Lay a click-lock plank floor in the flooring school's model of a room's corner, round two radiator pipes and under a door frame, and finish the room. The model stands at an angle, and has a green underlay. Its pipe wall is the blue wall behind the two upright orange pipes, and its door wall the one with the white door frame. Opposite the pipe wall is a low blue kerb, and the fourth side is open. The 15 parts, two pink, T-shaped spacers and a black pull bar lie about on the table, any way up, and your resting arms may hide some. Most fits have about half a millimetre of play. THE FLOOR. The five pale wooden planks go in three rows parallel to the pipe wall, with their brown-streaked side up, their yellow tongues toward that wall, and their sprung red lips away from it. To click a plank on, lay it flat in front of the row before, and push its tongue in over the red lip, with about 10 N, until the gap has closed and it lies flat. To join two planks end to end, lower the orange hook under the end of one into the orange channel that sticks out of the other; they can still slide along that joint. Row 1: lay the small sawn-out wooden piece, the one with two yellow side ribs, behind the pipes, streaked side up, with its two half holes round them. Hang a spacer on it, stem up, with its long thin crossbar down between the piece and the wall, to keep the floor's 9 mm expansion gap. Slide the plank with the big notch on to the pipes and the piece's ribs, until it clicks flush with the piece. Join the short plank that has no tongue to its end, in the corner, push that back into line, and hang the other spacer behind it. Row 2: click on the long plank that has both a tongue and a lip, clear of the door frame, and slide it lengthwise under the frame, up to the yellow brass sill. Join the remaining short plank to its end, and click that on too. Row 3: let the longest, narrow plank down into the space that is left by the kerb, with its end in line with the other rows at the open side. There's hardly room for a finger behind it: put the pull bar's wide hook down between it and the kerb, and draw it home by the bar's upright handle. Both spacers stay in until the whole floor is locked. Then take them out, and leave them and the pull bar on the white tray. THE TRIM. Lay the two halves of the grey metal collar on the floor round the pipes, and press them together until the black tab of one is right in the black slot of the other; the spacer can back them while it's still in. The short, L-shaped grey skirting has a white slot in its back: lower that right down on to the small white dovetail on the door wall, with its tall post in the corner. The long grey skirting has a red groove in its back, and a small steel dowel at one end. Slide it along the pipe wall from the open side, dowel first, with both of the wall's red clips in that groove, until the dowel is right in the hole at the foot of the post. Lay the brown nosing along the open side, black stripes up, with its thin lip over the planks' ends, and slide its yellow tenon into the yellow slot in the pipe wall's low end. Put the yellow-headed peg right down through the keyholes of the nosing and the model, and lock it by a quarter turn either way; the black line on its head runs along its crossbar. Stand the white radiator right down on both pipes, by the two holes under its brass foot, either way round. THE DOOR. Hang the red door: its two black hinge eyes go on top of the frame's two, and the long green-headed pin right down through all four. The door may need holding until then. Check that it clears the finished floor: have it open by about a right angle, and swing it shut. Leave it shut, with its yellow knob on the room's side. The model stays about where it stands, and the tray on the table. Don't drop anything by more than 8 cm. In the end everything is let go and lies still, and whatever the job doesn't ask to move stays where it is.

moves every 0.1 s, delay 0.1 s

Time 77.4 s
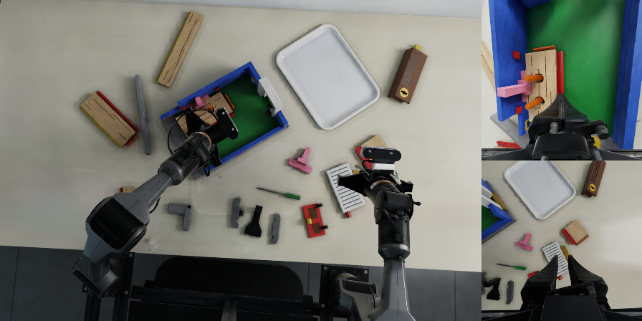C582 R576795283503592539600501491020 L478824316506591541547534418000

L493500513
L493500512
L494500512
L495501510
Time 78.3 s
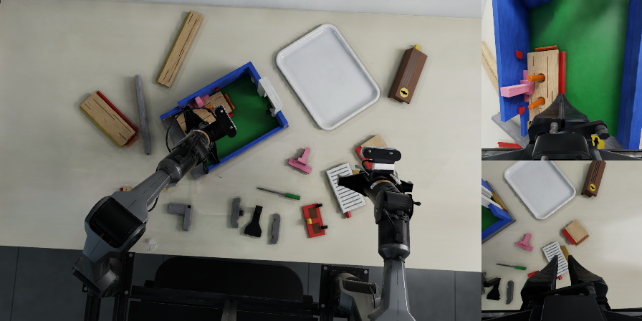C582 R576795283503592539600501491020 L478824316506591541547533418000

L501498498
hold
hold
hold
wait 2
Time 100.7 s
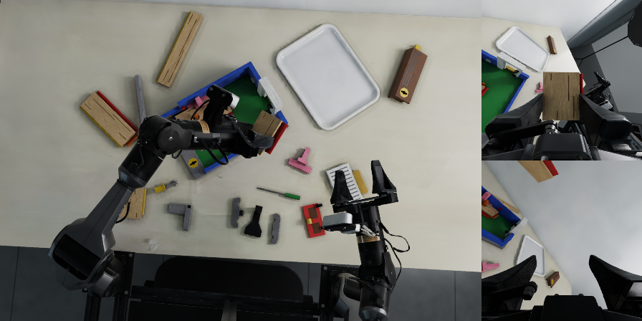C582 R570765285496504600559419506099 L508754304575564517559448438064

R588503505484540521500 L464544571533511534490
R586513503478541529500 L470556565524510533490
R561531501471536538500 L482569551514510528490
R535544500467531544500 L490575541507509524490
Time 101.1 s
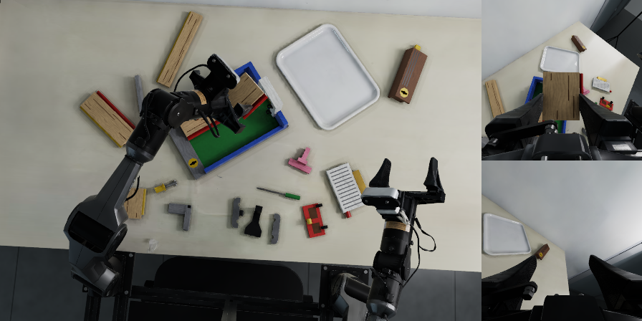C582 R597765287535526590577438488099 L498771325553580529559491420064

R495554498463521546500 L497577529502508519490
R465558497462514547500 L501576521499506515490
R447553493464506539500 L503568512498505511490
R442546490467502533500 L506560506497504508490
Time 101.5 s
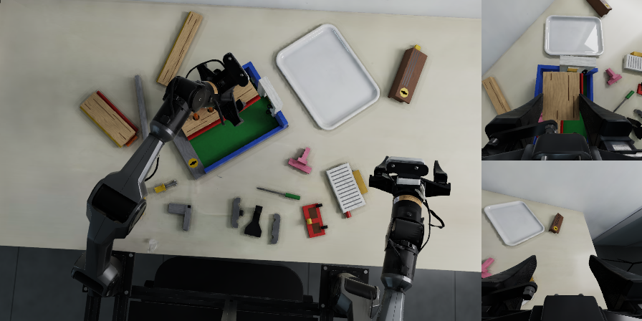C582 R594779287528569567596475486099 L497796331540589523553498415064

R449536488474499524500 L507548505498503506490
R457530488479498518500 L507542506499502504490
R471524491485498511500 L507528508
R482520493490498506500 L507516510
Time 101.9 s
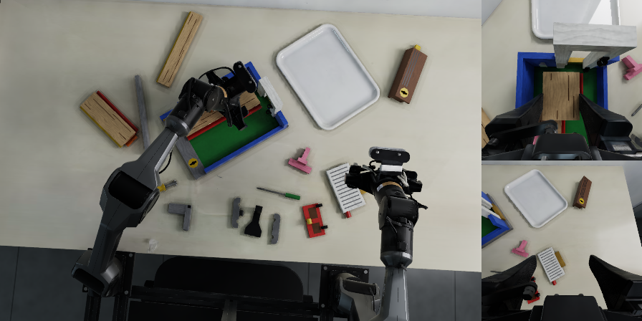C582 R578791284506589544599499489099 L499816331534593516550497413064

R490513495494498503500 L505505509
R494509496496498502500 L503498507503499499490
R495508495496498501500 L501496505
R496508495496498501500 L501496505
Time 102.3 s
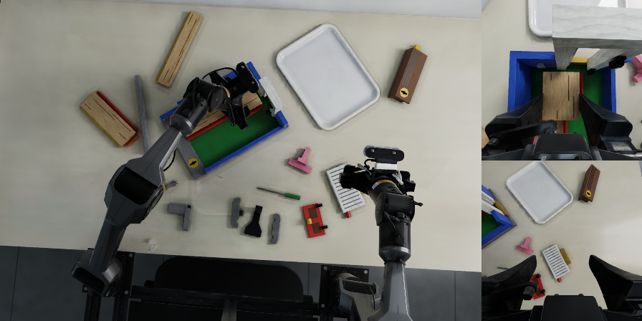C582 R577792284504590543599501489099 L500818333534592517550498413064

R496508496496498501500 L501496504
R496508496496498500500 L501496504
R496507496496498500500 L500496504
R497507496496498500500 L500496504
R497507495496498500500 L500497503
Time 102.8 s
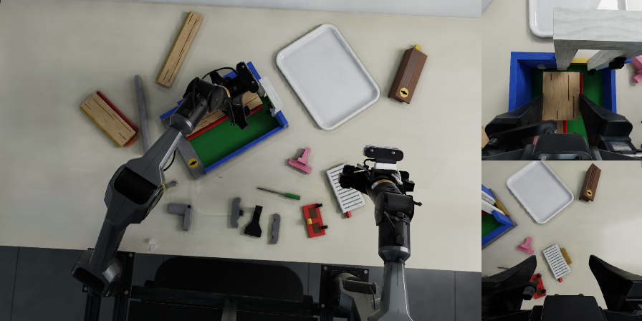C582 R576793284504590543599501489099 L501818333534592517550498413064

R497507495496498500500 L501497503
R497507496496498500500 L501497503
R497507495496498500500 L500497503
R497507495496498500500 L500497503
R498507496496498500500 L500497503
R498507495496498500500 L500497503
R498507495496498500500 L500497503
R498506495497498500500 L500497503
R497506495497498500500 L500497502
R497507496496497500500 L500498501
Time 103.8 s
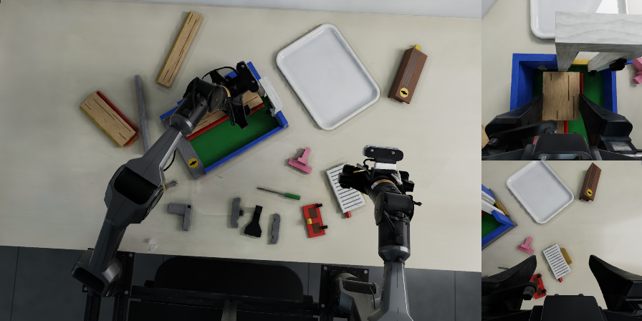C582 R576793284504590542599501488099 L501818333535592518550498413064

R498506496497498500500 L500498501
R498506496497498500500 L500498501
R498506496497498500500 L500498501
R498506496497498500500 L499498501
R497506496497498500500 L500498501
R497506496497498500500 L500498500
R498506496497498500500
R498506496497498500500 L500498500
R498506496497497500500
R498506496497497500500 L502504503500500501490
R497506496497498500500 L504510506
R497506496497498500500 L503515505
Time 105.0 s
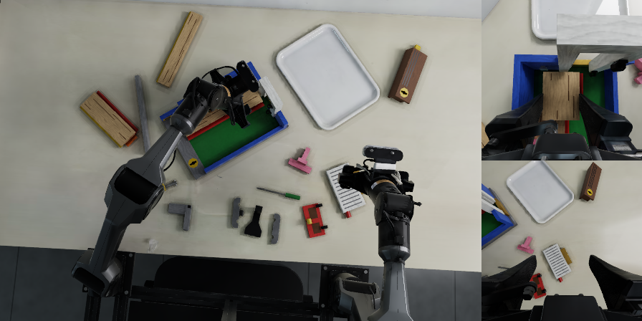C582 R576793284504590542599501489099 L501817335535592520550500413064

R497506496497498500500 L501519501498500501490
R498506496497498500500 L501519500
R498506496497498500500 L501518500
R498506496497498500500 L501514499
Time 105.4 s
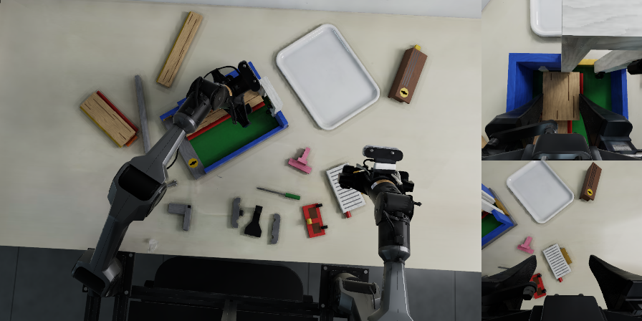C582 R576793284504590542599501489099 L501822335534592519550500413064

R498506496497498500500 L500511499
R498506496497498500500 L499508499
R498505496497498500500 L498506499
R498504497497498500500 L498506498
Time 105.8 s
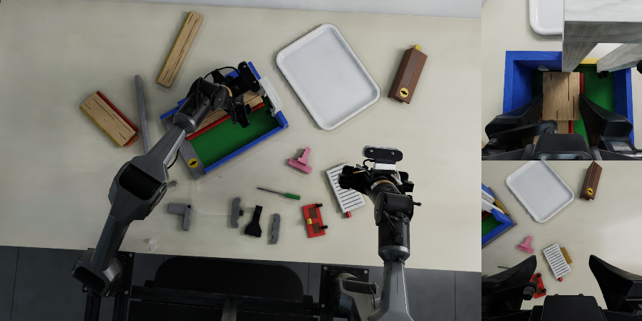C582 R576794284504591542599501489099 L501823336533592520550500413064

R498503498 L499506498
R499502498 L500505497
R499502498 L500504497
R499501498 L500504497
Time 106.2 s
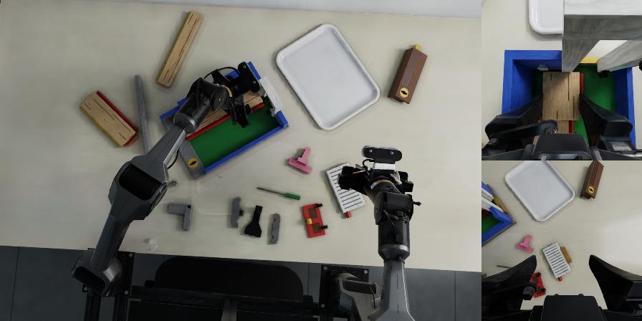C582 R576794284503591541599501490099 L501823335534592519550500413064

R499501498 L500503498
R499501498 L500503497
R498501498 L500503497
R498501498 L500503497
R499501498 L500504497
R499501498 L500503497
R499501498 L500503498
R499501498 L500503498
R499501498 L500503498
R498501498 L500503498
R499501499 L500503498
L500503498
L499503498
L499503498
L499503498
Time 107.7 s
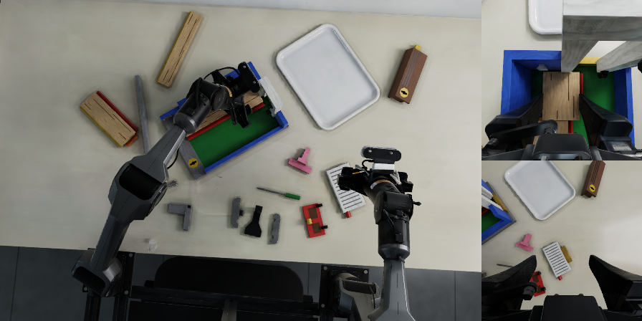C582 R576794283503592540600501490099 L501823335534592519550500413064

L499502499
L499502499
L499502499
L499502499
L499502499
L499502499
L499502499
L499502499
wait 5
L500500500500500500514
L501499500500500500507
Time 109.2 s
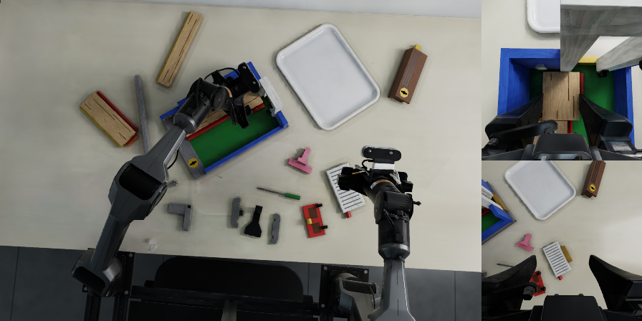C582 R576794283503592540600501490099 L501824335534592519550499413065

hold
hold
L499490500
L497482499
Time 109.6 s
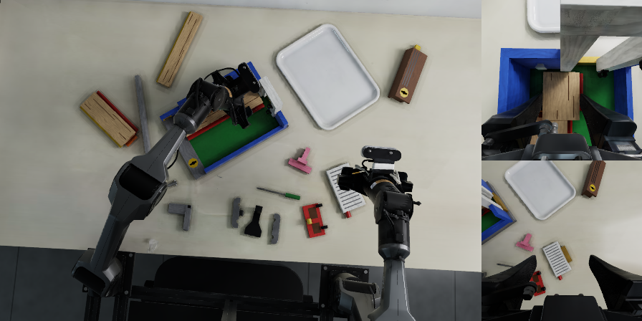C582 R576794283503592540600501490099 L501824335534592518550499413070

L503475491503500501500
L510469485506499502500
L516478480509499503500
L522491477510499503500
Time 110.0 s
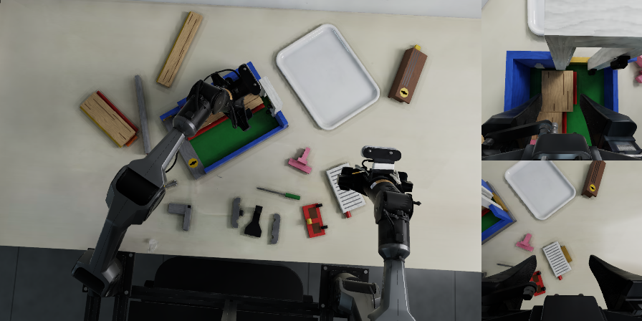C582 R576794283503592540600501490099 L502818331532593520550501413070

L517502484508500502500
L510506492506499501500
L503502500505499500500
L499497505504499500500
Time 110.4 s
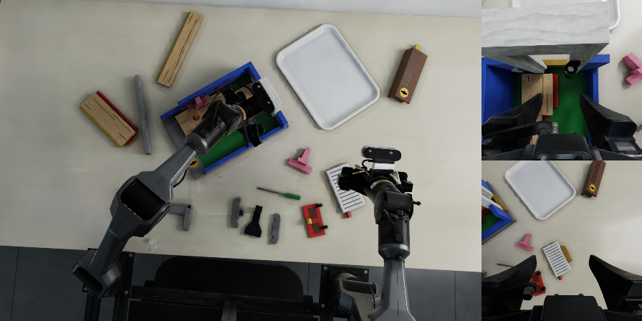C582 R576794283503592540600501490099 L508820324529592524549507413070

L500493506504500500500
L501492505503500499500
L501492505503500499500
L501492505503500499500
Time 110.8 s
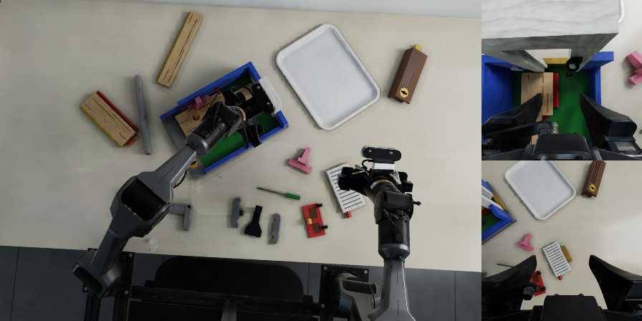C582 R576794283503592540600501490099 L507821324529592525549508413070

L501492505503500499500
L501492505503500499500
L501492505503500499500
L501493505503500499500
L501494504
L500497503
L500498502
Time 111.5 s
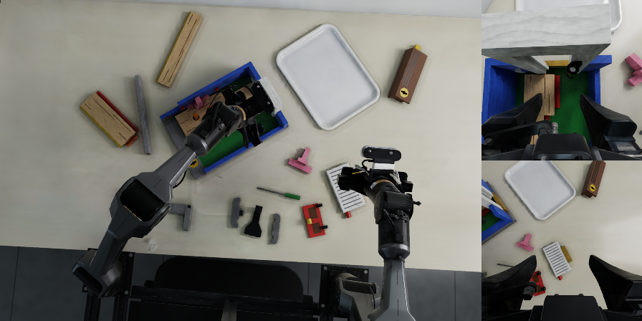C582 R576794283503592540600501490099 L508819325530592527549509413070

L500498501
hold
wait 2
L500500501501499500460
L500500501500499500460
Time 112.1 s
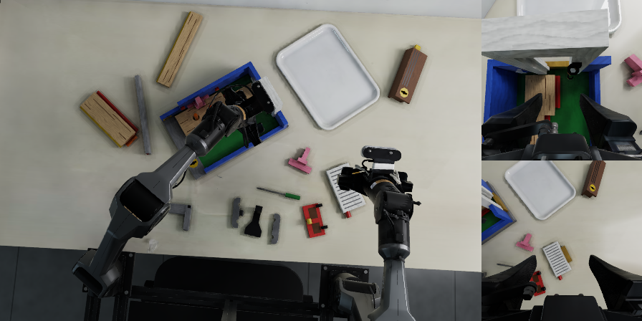C582 R576794283503592540600501490099 L508819325530591527549510414055

L500500500500500500460
L500501499500500500464
L500501500500500501478
hold
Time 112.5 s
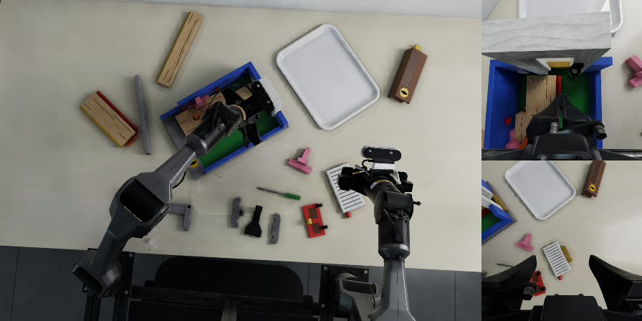C582 R576794283503592540600501490099 L508819325530591528550510414002

hold
hold
hold
hold
L500501498
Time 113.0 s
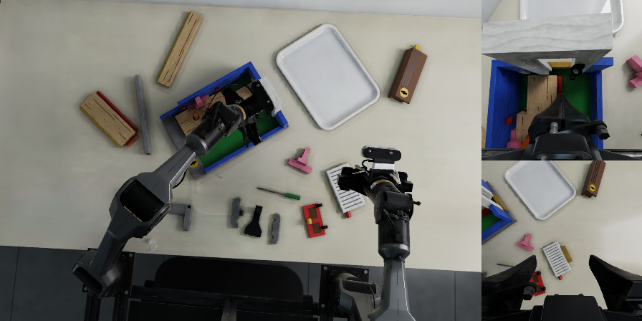C582 R576794283503592540600501490099 L508818326530591528550511414000

L499505498
L500509498
L500510499
L500513499
L499515499
L499516498
L499514498
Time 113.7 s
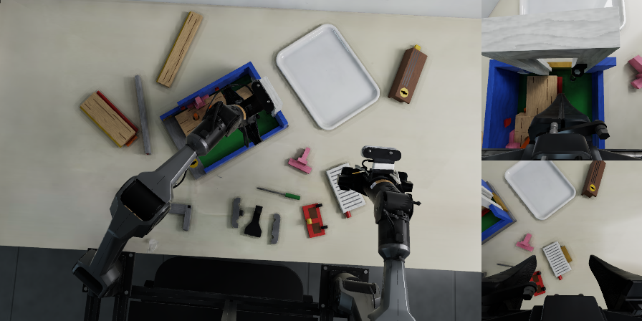C582 R576794283503592540600501490099 L508820326529591529550511414000

L499511498
L499509498
L499508498
L499508498
L499508498
L499508498
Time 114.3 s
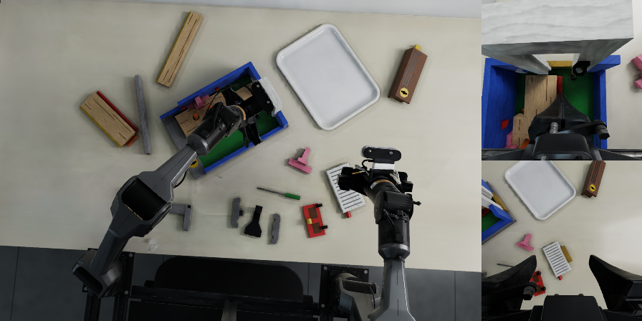C582 R576794283503592540600501490099 L508821326529591529550511414000

L499507498
L500504498
hold
hold
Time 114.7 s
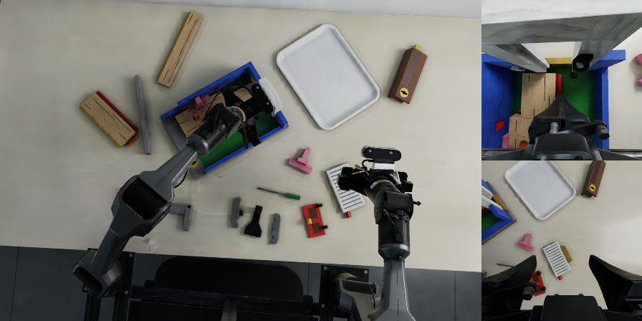C582 R576794283503592540600501490099 L507823326529592528550511414000

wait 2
L496500506
L492501512
L490501516
L489499520
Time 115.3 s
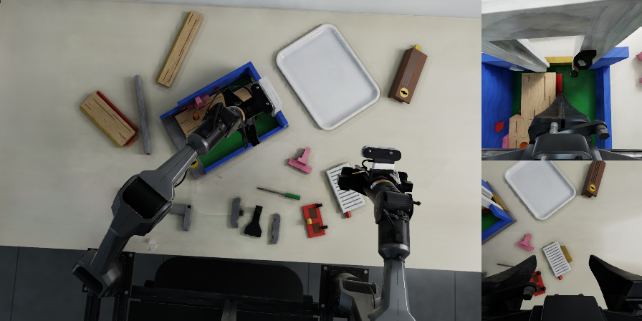C582 R576794283503592540600501490099 L506824327529592528549511414000

L492498515
L494499508
L497499503
L498498501
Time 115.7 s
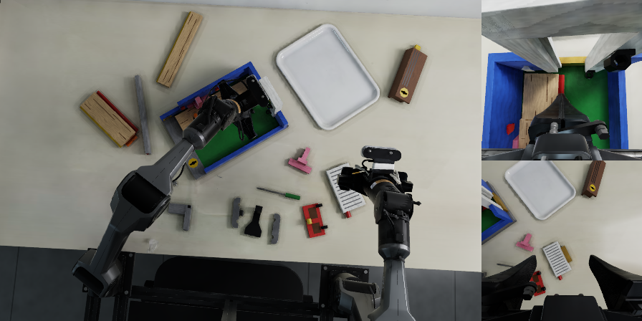C582 R576794283503592540600501490099 L504824331529591529549511414000

L498498501
L498498501
L498499502
L498499502
L499498501
L499498501
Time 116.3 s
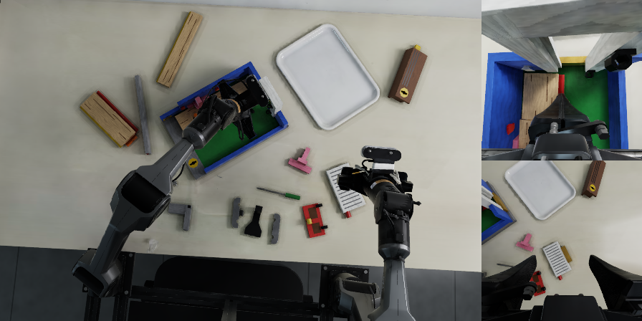C582 R576794283503592540600501490099 L504824331529591528549511414000

L499499501
L499498501
L499498502
R495492503499502501477 L501491498
R490484507497503502477 L503483495500500500500
R471492516491510506488 L496470497500498500500
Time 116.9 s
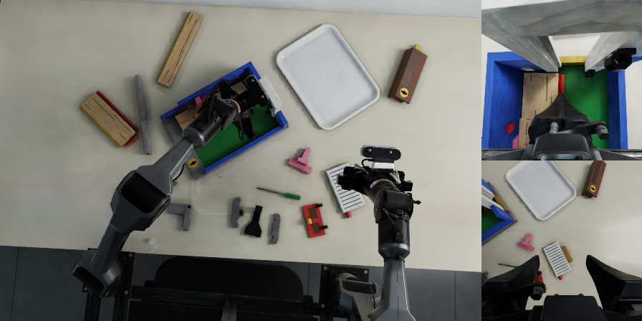C582 R575793284502592539599502490083 L504824330529592528549511414000

R454505523485515508500 L488457500501496499500
R442526522483519507500 L469446503501491499500
R439539519482521504500 L451442505501486498500
R447545511486520501500 L433447503499481499500
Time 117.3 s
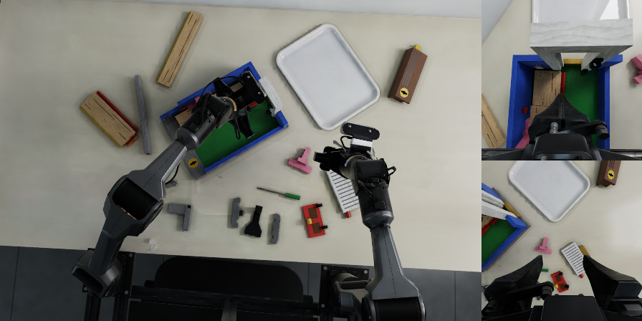C582 R556798293499598522596507473076 L498809330528591530555510417000

R455546507489517499500 L424453498498479499500
R468541503493513498500 L421460491498479499500
R476536503496509498500 L421464485498479499500
R487527503499506498500 L421470478498478499500
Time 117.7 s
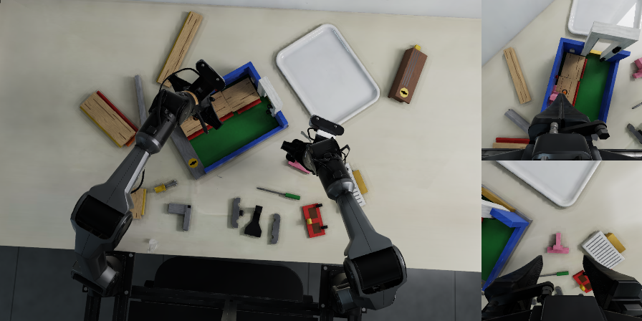C582 R542813293503600509591501458076 L473794329523591534573507432000

R494520503500504498500 L422474473498477499500
R499511502 L423480465498476498500
R501506500 L424485460498476498500
R502502499 L428493454498475498500
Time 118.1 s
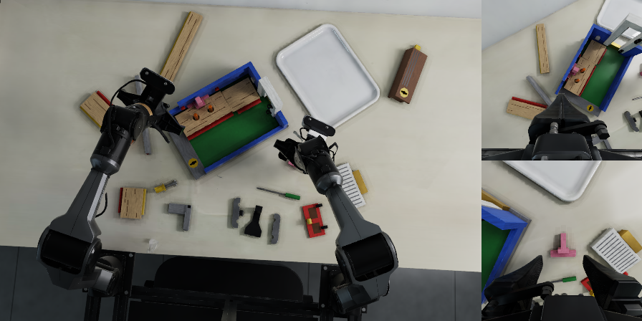C582 R541817295504600509589500454076 L448787318515591537589504454000

R502502499 L432499451498475498500
R502502498 L443506452498477498500
R502502498 L451511455499480498500
R502502498 L463515464500484499500
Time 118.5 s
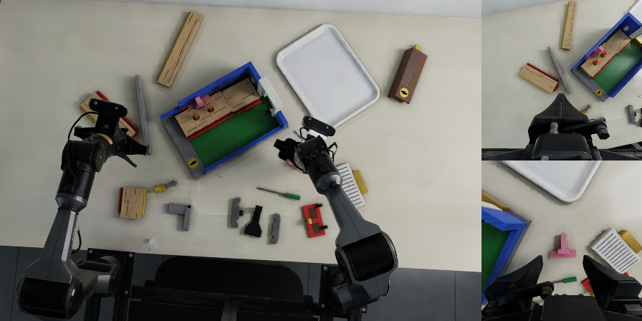C582 R541817295504599509589500454076 L430787304509592537597501476000

R502502498 L472517471501487499500
R502502498 L483515483502491499500
R502501499 L489513491502494500500
L494506497502497500500
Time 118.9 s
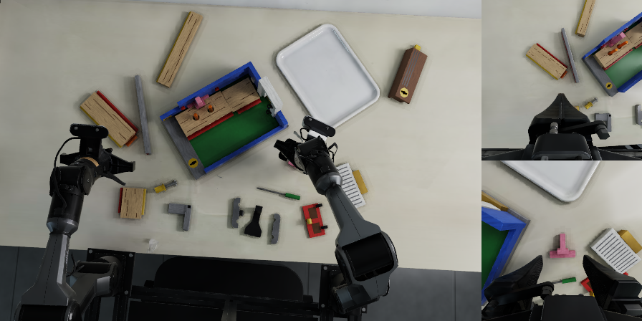C582 R541818294505599509589500454076 L421794294505593537599499489000

L496501500
L497498501
L497498501
L498498500
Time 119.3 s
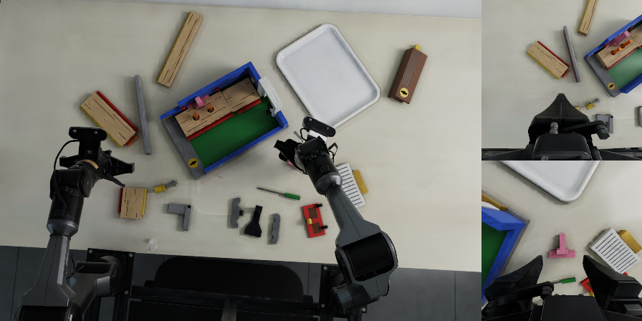C582 R541818294505599509589499454076 L421794294504592538600499490000

L498498500
L498498500
L498499500
L498499500
L498499500
L498499501
L498499501
L498499500
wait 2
R500508500
R501514501
R501518501
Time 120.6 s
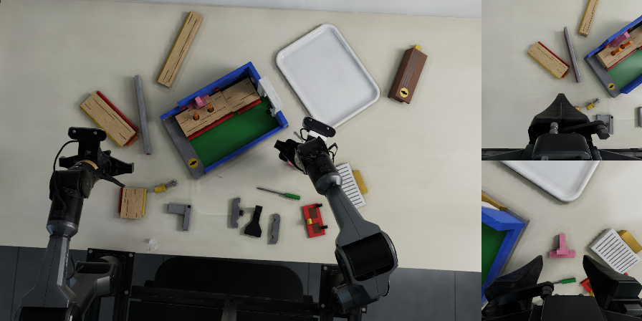C582 R541819294505599509589500454076 L420794294504592539600499491000

R501517502
R501511502
R501509501
R501509501
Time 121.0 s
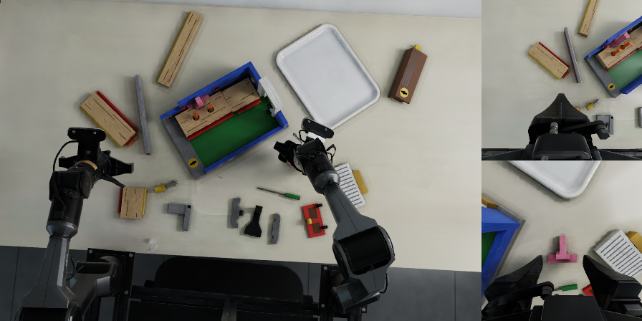C582 R541823294505599509589500455076 L420794294504592539600499491000

R501510501
R501511501
R501511501
R501508501
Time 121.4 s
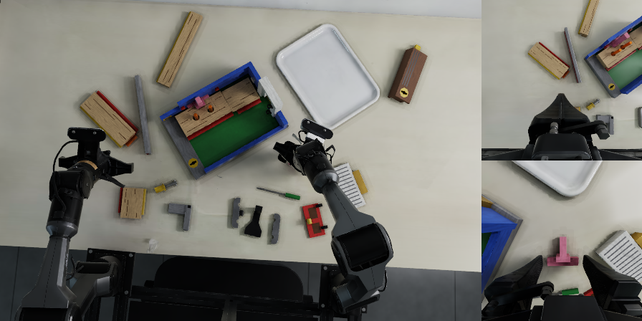C582 R541826295505599509589500455076 L420794294504592539600499491000

R501505501
R501503501
R501502500
R501502500
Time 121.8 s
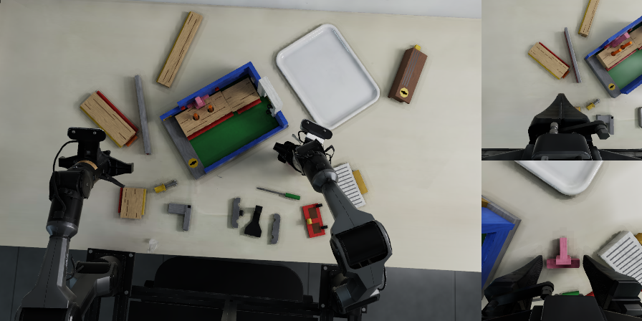C582 R541828295505599509589500455076 L420794294504592539600499491000

R501502500
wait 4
R501500500500500501460
R501500500500500501460
R501500500500500501460
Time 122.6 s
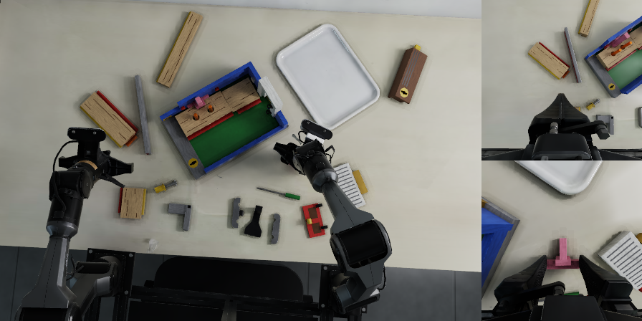C582 R542828295505599509589500454042 L420794294504592539600499491000

R499499500500500501460
R499499500500500501471
R499499500500500501475
R498499500500500501475
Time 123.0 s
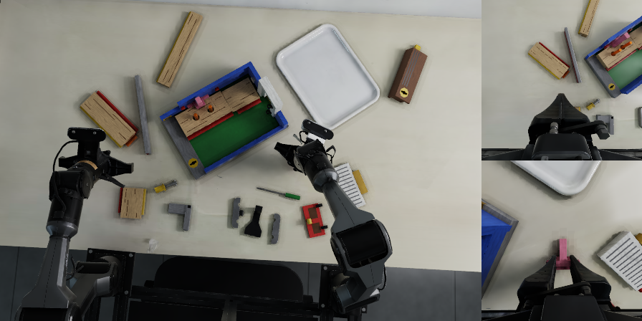C582 R542828295505599509589500454026 L420794294504592539600499491000

R498499500500500501475
R498499500
hold
R499499500
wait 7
R499489500 L506491504500501498531
